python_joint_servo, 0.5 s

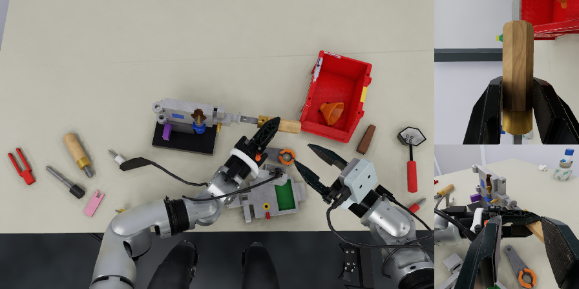R joints -16 -105 40 -17 93 -28 34, 299 -147 184, 62 78 -12, 78 -62 0, 35. L joints -60 14 -74 13 35 36 12, 381 -101 101, 82 -58 0, 1 2 -100, 24. Camera 137 -6 823, 26 2 -97, 8 -100 0
right.servo_j([-0.284, -1.828, 0.694, -0.296, 1.625, -0.497, 0.593])
right.gripper.move(0.035)
left.servo_j([-1.039, 0.244, -1.291, 0.224, 0.617, 0.625, 0.208])
left.gripper.move(0.024)

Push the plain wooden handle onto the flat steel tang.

left.servo_j([-1.032, 0.311, -1.281, 0.166, 0.606, 0.599, 0.192])
left.gripper.move(0.010)
